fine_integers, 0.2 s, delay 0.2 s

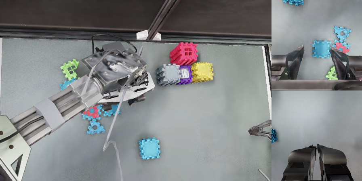R 133 -256 105, 8 43 -90, 2 -90 -43, 0. L 225 100 59, -24 0 -97, -25 97 6, 54. Camera 144 192 713, 16 -20 -96, -5 -98 20
13283,-25570,10475,-26990,-61,-1128,0,22516,10009,5873,3810,-28775,-479,5426

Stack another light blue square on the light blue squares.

13282,-25568,10478,-26983,-56,-1135,0,22966,11231,3339,4049,-28739,-653,5520
